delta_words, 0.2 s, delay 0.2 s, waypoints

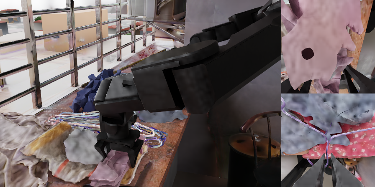R 230 382 1450, -23 97 7, 31 0 95, 15. L -56 444 717, 4 99 10, 93 0 -36, 72. Camera 492, 0 32 95, 100 0 0

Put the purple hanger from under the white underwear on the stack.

R left 3 up 8 away 2 tipleft 1 close 15 L right 0 tipaway 0 open 1
